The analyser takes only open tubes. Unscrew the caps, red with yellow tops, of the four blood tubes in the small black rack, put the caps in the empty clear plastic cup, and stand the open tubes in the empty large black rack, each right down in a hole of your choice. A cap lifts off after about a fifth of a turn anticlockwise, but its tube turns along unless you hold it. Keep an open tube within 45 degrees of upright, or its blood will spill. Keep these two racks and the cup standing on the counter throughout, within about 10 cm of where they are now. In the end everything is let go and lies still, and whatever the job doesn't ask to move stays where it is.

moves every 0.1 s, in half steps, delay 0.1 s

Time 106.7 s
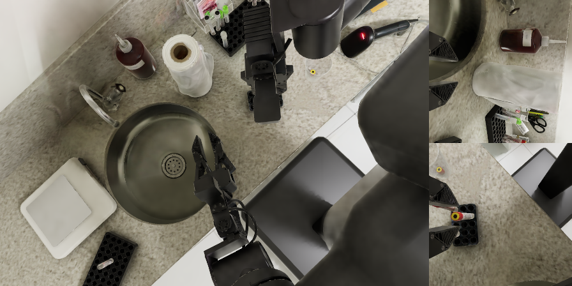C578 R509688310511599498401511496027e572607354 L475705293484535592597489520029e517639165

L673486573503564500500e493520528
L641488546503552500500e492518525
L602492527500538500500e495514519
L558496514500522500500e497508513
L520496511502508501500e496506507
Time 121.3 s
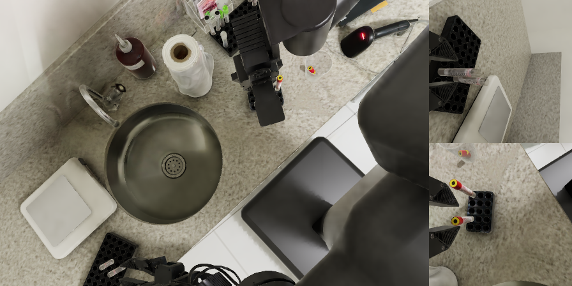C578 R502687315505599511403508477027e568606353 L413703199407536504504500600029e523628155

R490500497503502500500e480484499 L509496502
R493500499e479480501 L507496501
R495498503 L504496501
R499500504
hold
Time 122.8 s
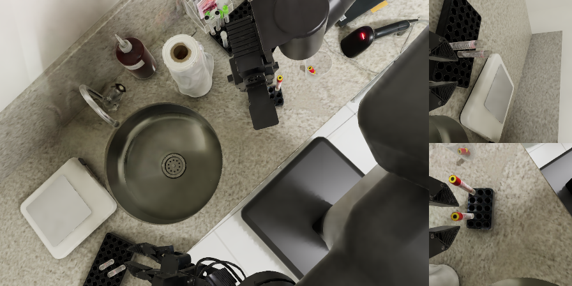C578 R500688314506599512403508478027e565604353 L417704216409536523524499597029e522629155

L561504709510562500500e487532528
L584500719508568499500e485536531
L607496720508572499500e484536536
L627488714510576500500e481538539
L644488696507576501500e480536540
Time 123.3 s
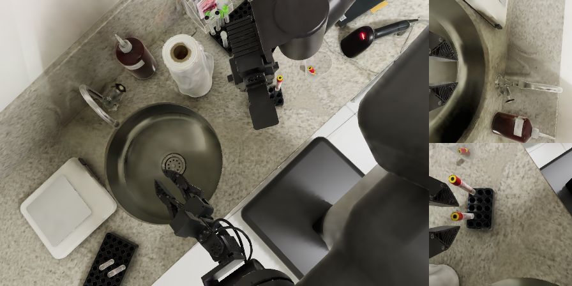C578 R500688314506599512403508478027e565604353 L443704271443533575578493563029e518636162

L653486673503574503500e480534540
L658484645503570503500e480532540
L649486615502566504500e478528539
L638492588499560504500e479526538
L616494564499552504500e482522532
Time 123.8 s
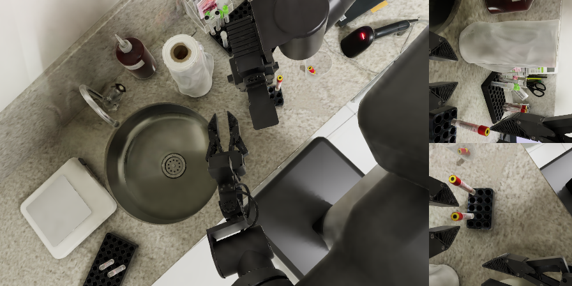C578 R500688314506599512403508478027e565604353 L484703304498533594600495504029e514643171

L592494545499542504500e486518527
L562498528497530503500e488512521
L536498516499516502500e493508512
L511496509e496504507
L502498504
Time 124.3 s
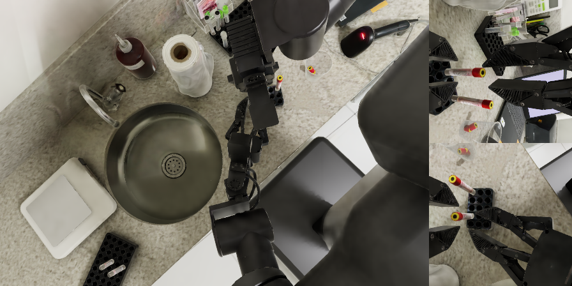C578 R500688314506599512403508478027e565604353 L499703310518534592598497481029e511646175

hold
hold
hold
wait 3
R500508500 L502504510
R500516503 L505508522
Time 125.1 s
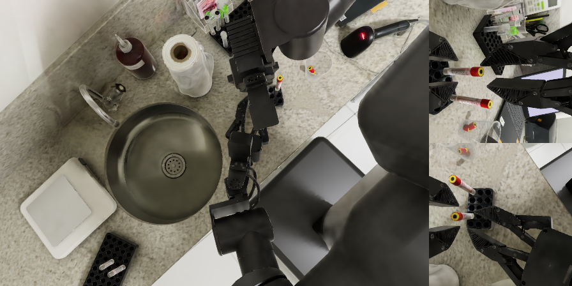C578 R500688314505599512403508478027e565604353 L499703311519534592598497481029e511647176

R503520503500502500500 L507510529
R504522501 L504508529e481510520
R504524501 L504508529e475510518
R504524501e493498499 L504510527
R506516499e493494499 L502508517
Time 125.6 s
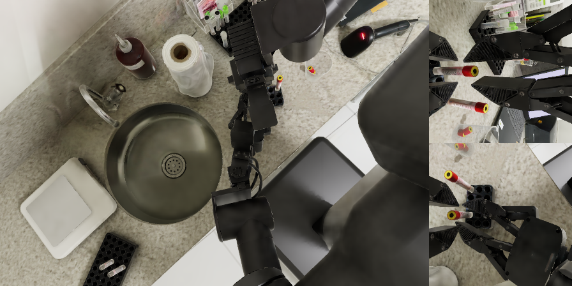C578 R500693315505599511403507479027e565605352 L501705318519534592598497481029e509649181

R502506504 L501504508
R500502503503500500473 L500502503500500500470
R502502501501500498473 L502500501500500500470e486500499
R501500498500500500481 L500500500500500500480e487500497
R501500498500500500487 L500500500500500500490
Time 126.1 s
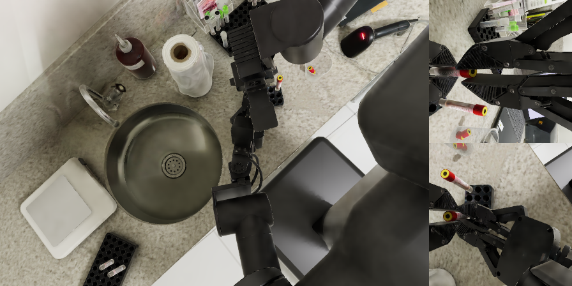C578 R500694315506599513403508479014e564604353 L501705319519534592598497481011e508650182

R501500498500500500487 L500500500500500500490
R501500498500500500487 L500500500500500500490
R501500498497452495490
R500500500495410488490
R500500503496432492490
R500500503498426490490
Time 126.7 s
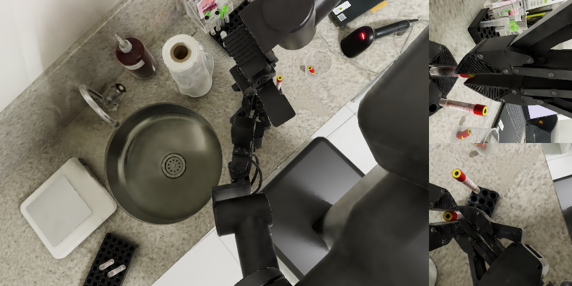C578 R500694315505599512418511443014e561599353 L501705319519534592598497481012e507649182

R500500500496402486490 Le483498496
R499500502494388485490e438466478 Le480498496
R499500502494386485490e431478467
R499500502494384485490
R499500502496384483490
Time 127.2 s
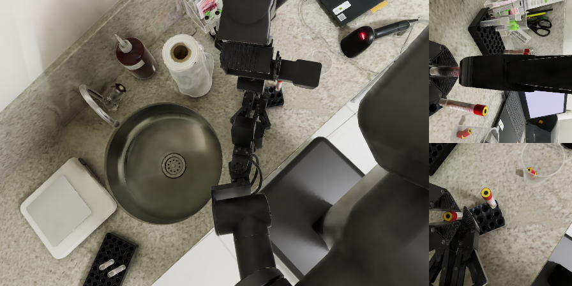C578 R500694315504599512503512401014e550592349 L501706319519534592598497481011e505649182

R497490500498436490490
R497480497501486496490e491500492
R498474496e502496501 L498496499
R497474495 L498492499
R497474497 L500482497
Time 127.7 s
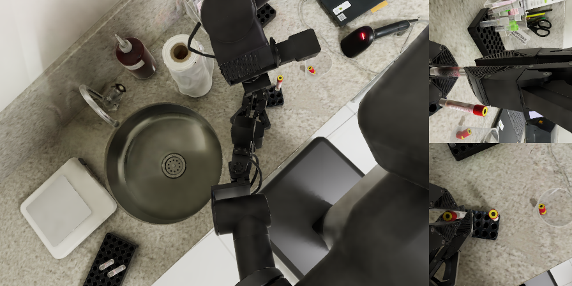C578 R501689314506599512530510405015e543589345 L501705319519534592598497481011e504649181

R495470503 L499476494
R499470504 L499478492e490492484
R503472505 L501478493
R508476506 L504480493
R511478509 L504478493
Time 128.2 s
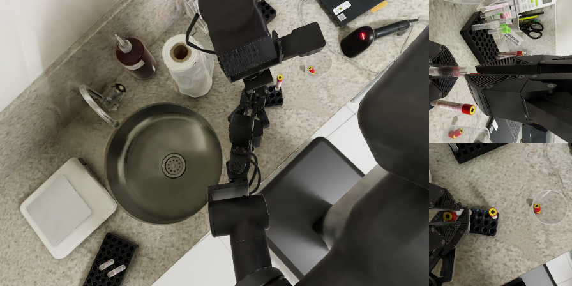C578 R502683314506599512531510405015e544585346 L500698319519534592598497481011e503648179

R506486508 L502488494
R501496506 L501496496
hold
hold
hold
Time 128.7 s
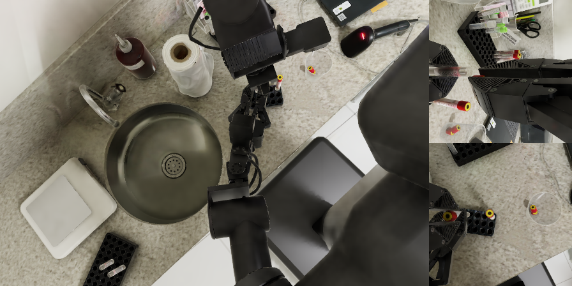C578 R503681314506599512531510405015e547583348 L500697318519534592598497481011e503647178

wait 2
R521504512497514503490
R543510520496528505490
R559514526496534502490
R560516521496534502490
R557514521495534503490
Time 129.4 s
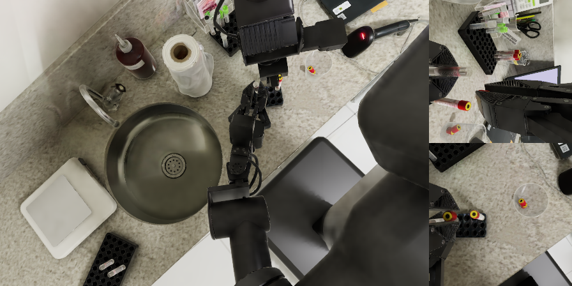C578 R511683319505599510508509401015e559584354 L500697318519534592598497481011e503647177

R560514518495534503490
R559512520495534503490
R560514518495534503490
R557514521496534502490e595522514
R557514519496534502490
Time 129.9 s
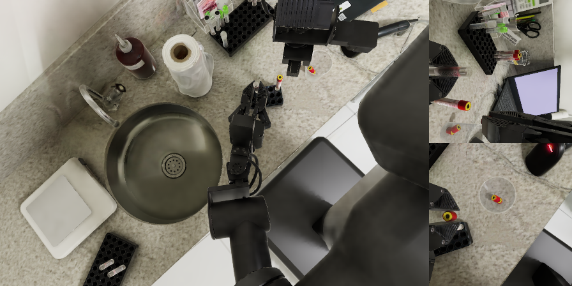C578 R526686325504600505478506403015e581587360 L500697318519534592598497481012e503647177

R553512518495536506490
R554512519495534506490
R553518518495532503490
R549524517496530502490
R532542508499520502490
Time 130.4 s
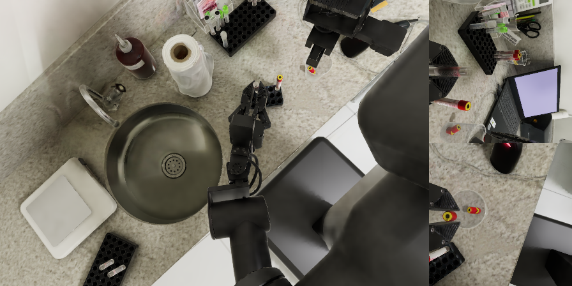C578 R538690331500600501450501414015e601591360 L500697318519534592598497481012e503647177

R517554501499508502490
R509552495
R505546497
R501532496498500499507
R503518497
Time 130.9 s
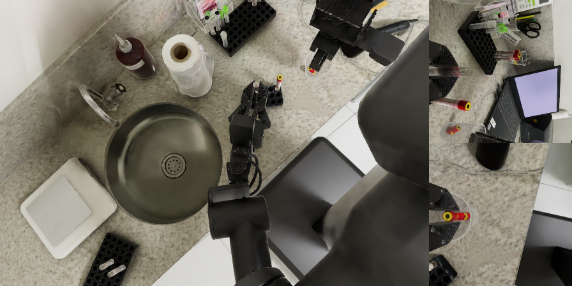C578 R540701331499600500446500416015e604594359 L500697318519534592598497481012e503647177

R500506500500500500514
hold
R500500497
R501498498
R500472500
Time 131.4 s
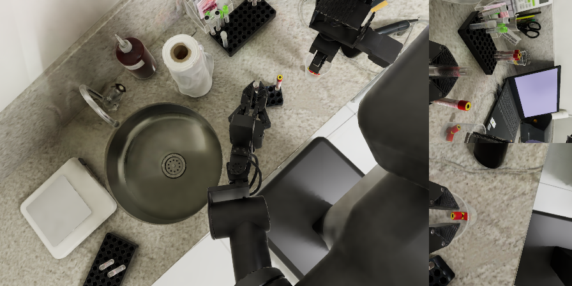C578 R540702331499600501446500416019e604594359 L500697318519534592598497481012e503647177

R500448500
R487438500500506500500e517490498
R478440498502514501500e513494497
R469458487500522503500
R466470485499528502500
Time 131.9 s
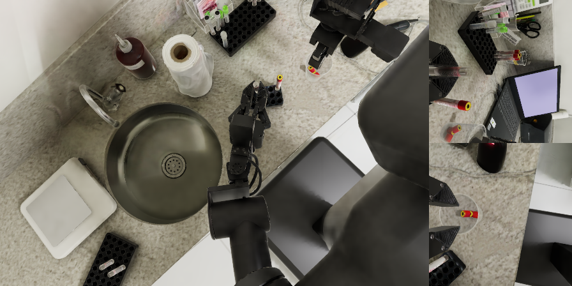C578 R538689330500600501438501422027e606592359 L500697318519534592598497481012e503647177

R476484491499518502500
R489496494
R498500496
hold
hold
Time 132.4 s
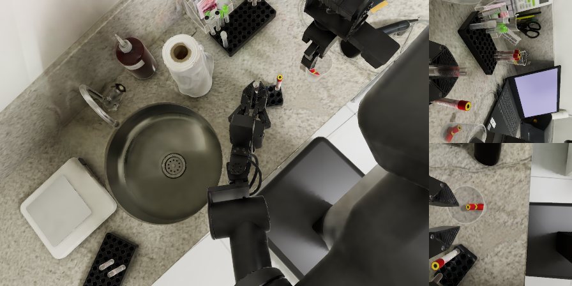C578 R535688329500600500432500427027e606592359 L500697318519534592598497481012e504647177

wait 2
L482498500500494500490e503500500
L427494497500476497490e511498496
L357490486499452494490e523496491
L295492456499430494490e534494487
L254498409498416493490e545490483
L238508349495406491490e552486478
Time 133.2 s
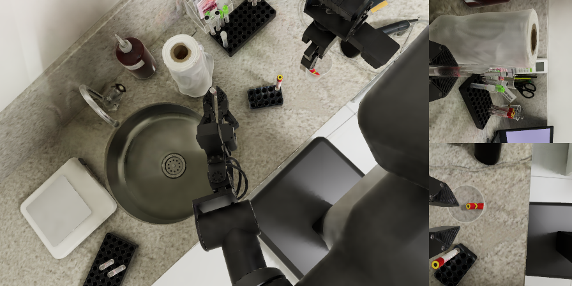C578 R535687329500600500432500427027e606592359 L460695309476534591596493528012e509646175

L242514291491400492490e556482476
L273518241488400493490e557478475
L319516214487404494490e556476476
L368510207484414494490e553474476
L417504235487428494490e545476480
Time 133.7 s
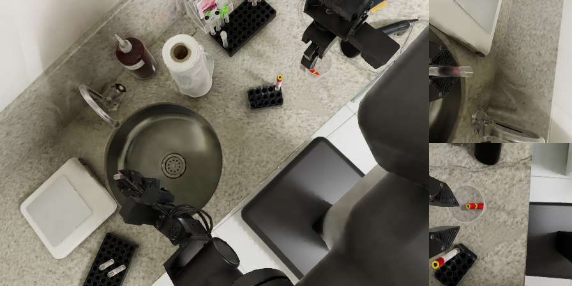C578 R535687329500600500432500427027e606592359 L405697246418543538539495592012e520642170

L453496290490444497490e536480485
L482498371491468498490e523486491
L497498451496488499490e511494496
L503502490
L503502500
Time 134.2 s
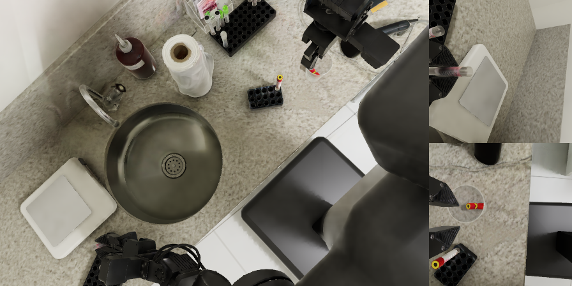C578 R535687329500600500432500427027e605593359 L399696217412545512514500599012e526639167

L503502500
L503502500
L503502503
L502502501
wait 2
R491500495500510500500 L502512501
R481500492500520500500 L502524501
R477500487500522500500 L500530503e474496484
R477500487500522500500 L497526503e463492475
R476500485499522502500 L497526503
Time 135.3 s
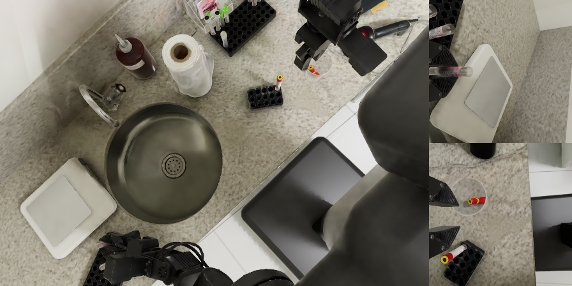C578 R531687327500600501421500439027e603594359 L399701217412546512513499599012e524639166

R476500485497522500500 L500530500
R477500487498522499500 L499520502e475496487
R476500488500522500500 L497510503e470492480
R477502487499524502500 L496502502499502502520
R477502487499524502500 L500502500499502502520
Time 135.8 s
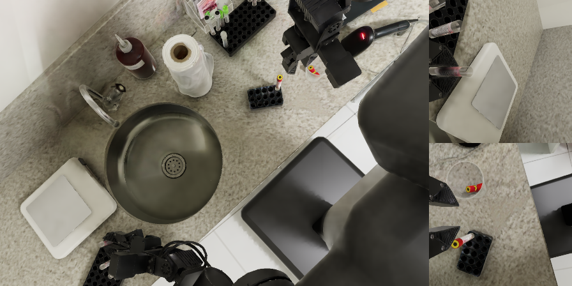C578 R524687325499600501410499457027e599598359 L399705217412546512513500599013e518637163

R479500485498522499500 L510494498500500500516
R477500484498522499500 L518490497498500499506e495480475
R485500490499512502500e491520495 L514492499e489482475
R488500490499510502500e494520495 L513494500
R488502493498514499500 L514492499
